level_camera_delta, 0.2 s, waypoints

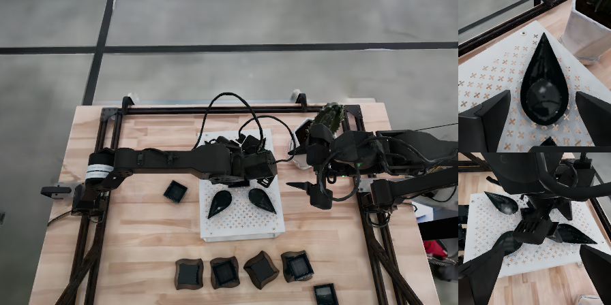R 155 623 221, -74 66 14, 12 -7 99, 72. L 68 735 297, 36 77 53, 83 -1 -56, 60. Camera 914, 0 92 39, 100 0 0

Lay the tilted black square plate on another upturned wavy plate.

R500500500499499500502 L457454471506516485501
